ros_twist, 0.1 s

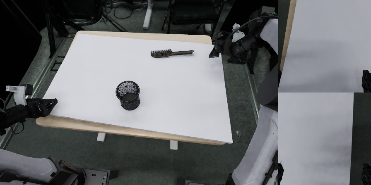R 541 -293 44, 33 23 -92, -6 -96 -27, 92. L 269 452 22, 74 -23 -63, -8 -96 26, 94. Camera 57 0 563, 47 10 -88, 11 -99 -5

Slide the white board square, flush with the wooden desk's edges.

right_twist: {linear: {x: -0.002, y: 0.005, z: -0.003}, angular: {x: 0.00, y: 0.04, z: 0.00}}
right_gripper: {position: 0.092}
left_twist: {linear: {x: 0.000, y: -0.002, z: -0.006}, angular: {x: 0.00, y: 0.00, z: 0.00}}
left_gripper: {position: 0.094}
